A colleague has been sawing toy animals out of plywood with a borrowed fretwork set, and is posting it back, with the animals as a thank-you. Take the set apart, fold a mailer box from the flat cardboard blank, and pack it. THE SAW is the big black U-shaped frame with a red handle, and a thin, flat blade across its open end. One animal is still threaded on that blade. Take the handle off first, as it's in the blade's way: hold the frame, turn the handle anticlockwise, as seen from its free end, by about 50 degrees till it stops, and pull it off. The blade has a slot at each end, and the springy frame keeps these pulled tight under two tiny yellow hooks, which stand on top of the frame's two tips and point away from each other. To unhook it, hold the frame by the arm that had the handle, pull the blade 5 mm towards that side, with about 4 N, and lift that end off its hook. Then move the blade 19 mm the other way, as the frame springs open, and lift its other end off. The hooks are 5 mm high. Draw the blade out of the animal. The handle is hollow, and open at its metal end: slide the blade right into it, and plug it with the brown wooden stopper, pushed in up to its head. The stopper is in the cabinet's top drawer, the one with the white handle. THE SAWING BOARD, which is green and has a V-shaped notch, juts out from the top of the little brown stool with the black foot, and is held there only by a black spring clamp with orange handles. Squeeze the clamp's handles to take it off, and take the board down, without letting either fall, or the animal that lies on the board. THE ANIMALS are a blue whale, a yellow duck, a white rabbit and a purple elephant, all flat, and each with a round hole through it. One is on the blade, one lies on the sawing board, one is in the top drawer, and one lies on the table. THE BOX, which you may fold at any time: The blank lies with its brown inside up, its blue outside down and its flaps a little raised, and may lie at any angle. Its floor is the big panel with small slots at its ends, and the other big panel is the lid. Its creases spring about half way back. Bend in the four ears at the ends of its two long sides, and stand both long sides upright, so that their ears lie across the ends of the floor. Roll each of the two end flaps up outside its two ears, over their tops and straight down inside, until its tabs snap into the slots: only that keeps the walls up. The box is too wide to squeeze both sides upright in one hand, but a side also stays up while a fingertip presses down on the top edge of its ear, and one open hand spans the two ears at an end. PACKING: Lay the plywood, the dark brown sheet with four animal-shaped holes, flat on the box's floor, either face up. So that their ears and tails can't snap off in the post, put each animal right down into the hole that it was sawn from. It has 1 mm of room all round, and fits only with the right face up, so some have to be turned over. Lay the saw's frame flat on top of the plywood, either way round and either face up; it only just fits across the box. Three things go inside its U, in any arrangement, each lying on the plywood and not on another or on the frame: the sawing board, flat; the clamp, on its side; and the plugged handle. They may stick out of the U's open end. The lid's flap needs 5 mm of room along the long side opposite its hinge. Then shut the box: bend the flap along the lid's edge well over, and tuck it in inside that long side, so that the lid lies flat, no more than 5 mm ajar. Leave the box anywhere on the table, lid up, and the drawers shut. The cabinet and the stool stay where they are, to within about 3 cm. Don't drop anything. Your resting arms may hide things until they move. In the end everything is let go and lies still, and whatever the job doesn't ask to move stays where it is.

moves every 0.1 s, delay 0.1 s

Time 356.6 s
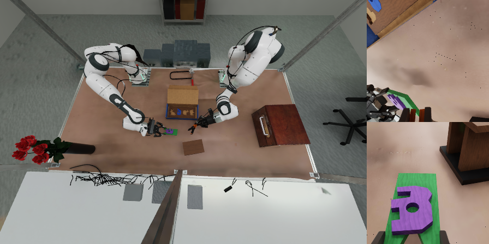C572 R455751306583555493492501400058e349645389 L524738318419557488553563443018e615620400

R494508519 L527505517493508484490
R494512521 L529505517492508482490
R494516521 L531506518491509480490
R496517515 L534507519489511478490
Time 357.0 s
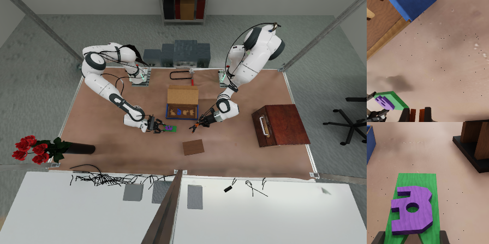C572 R452756315582556494492500400058e345645390 L529740320428568489556549433018e613617404

R499517509 L535507520488512477490
R503515499500502497490 L536512520488512476490
R506513491500502496490 L537517520487512476490
R508511487500503496490 L537526519487512476490
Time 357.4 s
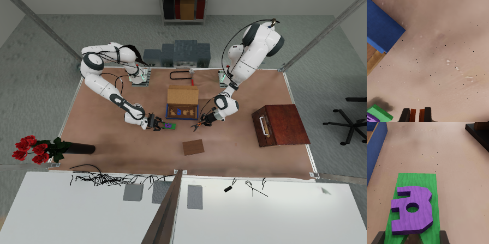C572 R450762322582558495493501400058e342646390 L536744322442580486556527422018e610615407

R507512484499503496490 L537534519487512477490
R507509483499503496490 L529526515491510483490
R507508482499503496490 L526527512493509485490
R506507481499503496490 L524529508493509486490
